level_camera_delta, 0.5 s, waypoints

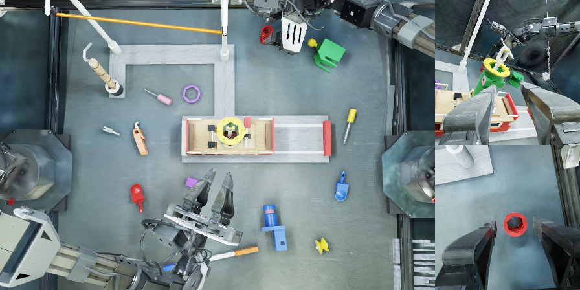R 108 809 341, -48 87 6, 14 0 99, 43. L -7 658 -3, 32 1 95, 82 -51 -27, 26. Camera 857, -2 100 8, 100 2 0

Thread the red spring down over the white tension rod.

R500502500500500500457 L500500500500500500501
